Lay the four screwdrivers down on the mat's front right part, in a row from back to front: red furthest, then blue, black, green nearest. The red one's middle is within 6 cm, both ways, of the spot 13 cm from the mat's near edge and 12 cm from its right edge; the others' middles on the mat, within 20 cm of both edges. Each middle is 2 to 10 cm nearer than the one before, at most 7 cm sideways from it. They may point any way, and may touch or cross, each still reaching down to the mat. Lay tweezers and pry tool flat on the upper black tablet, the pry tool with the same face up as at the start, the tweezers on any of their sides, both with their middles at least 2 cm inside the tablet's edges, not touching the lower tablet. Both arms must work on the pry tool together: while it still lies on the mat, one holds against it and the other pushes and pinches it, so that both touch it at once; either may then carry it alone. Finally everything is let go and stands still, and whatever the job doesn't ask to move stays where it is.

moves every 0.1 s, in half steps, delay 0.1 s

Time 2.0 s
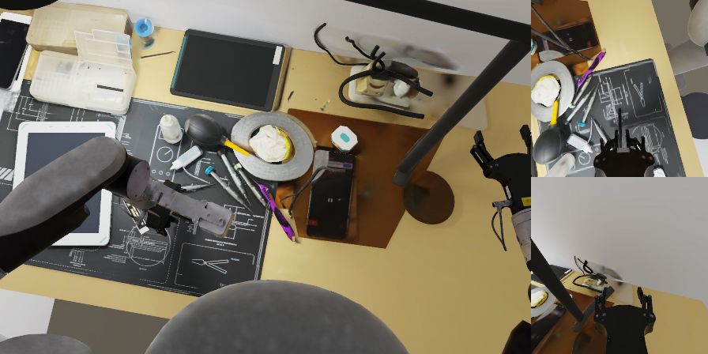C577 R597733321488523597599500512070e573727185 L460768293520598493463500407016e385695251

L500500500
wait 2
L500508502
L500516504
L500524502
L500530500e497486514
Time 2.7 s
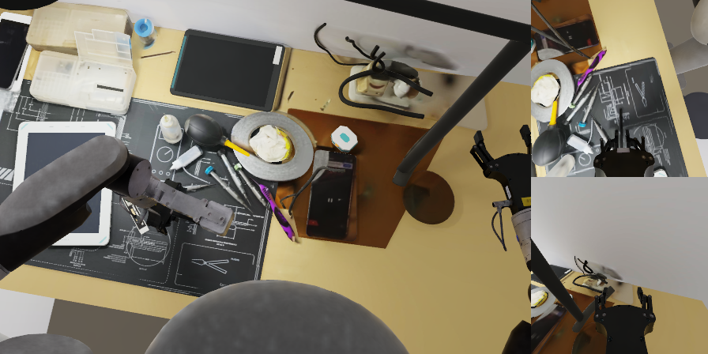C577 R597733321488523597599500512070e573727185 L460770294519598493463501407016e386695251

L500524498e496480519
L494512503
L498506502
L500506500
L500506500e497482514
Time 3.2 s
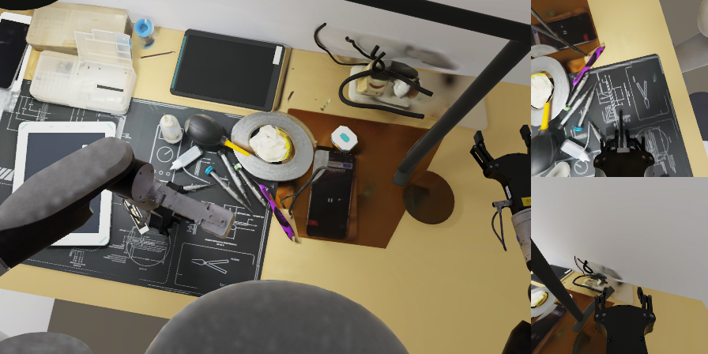C577 R597733321488523597599500512070e573727185 L460774293519598493463500407016e386693253

L500506500e496478517
L494506501
L494508501
L494508499
L494506499
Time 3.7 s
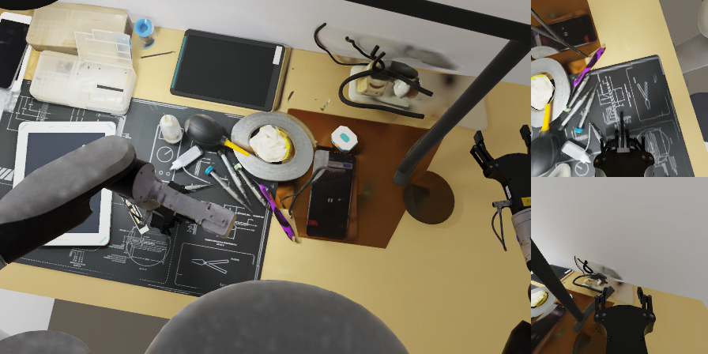C577 R597733321488523597599500512070e573727185 L461774293520598493462501407015e385691255

L494506499
L494508499
L494508499
L494506499
L494506499
L494508499
L494506499500500500484
L494504499500500500484
L496502498498500502491
L498502498498500502492
L500502500500500500492
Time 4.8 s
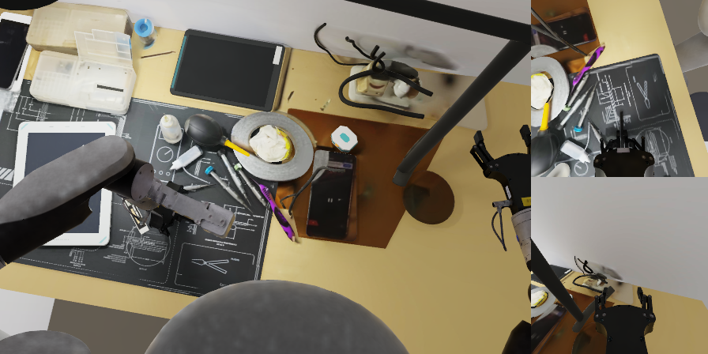C577 R597733321488523597599500512070e573727185 L460775293520598492462500407009e385690255

hold
hold
L500488500
L500476500
L511448511500498500492
L520428522500496500492
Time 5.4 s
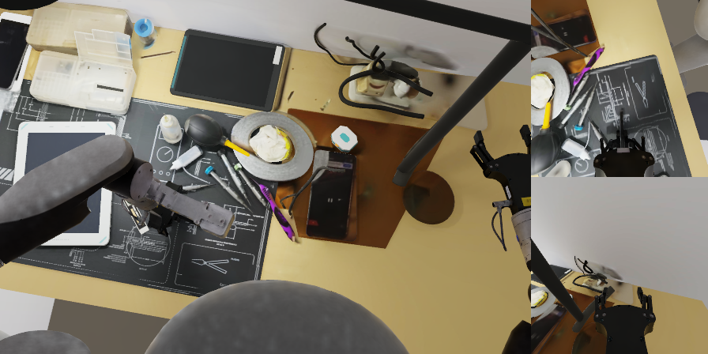C577 R597733321488523597599500512070e573727185 L460770293519598491463499407009e386689258

L547418552502488498492e521482552
L567420572504480498492e541488572
L574436599504474498492
L575452611502470498492
L561468625502466498492
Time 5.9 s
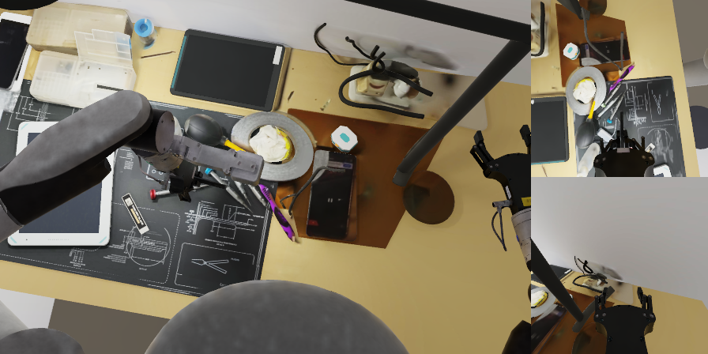C577 R597733321488523597599500512070e573727185 L474755312520598495483499401009e396688271

L545476632502464500492
L531488634502462500492
L527492634502464498492
L519506633502466498492e580478552
L515516629502470498492e587474550
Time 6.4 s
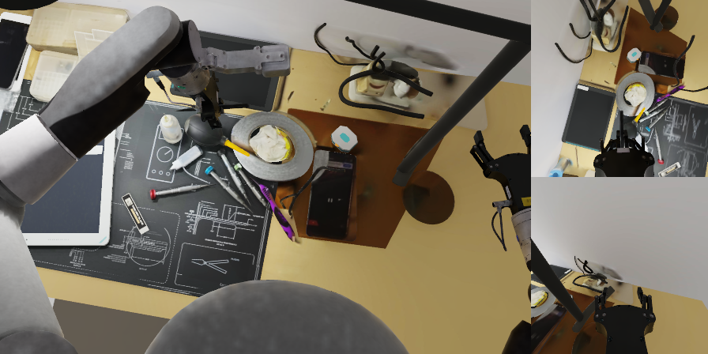C577 R597733321488523597599500512070e573727185 L480753342521598502512500401009e412687284

L499542595500476502492
L494564561500482500492
L493568529498490498492
L495562513498494498491
L502544504
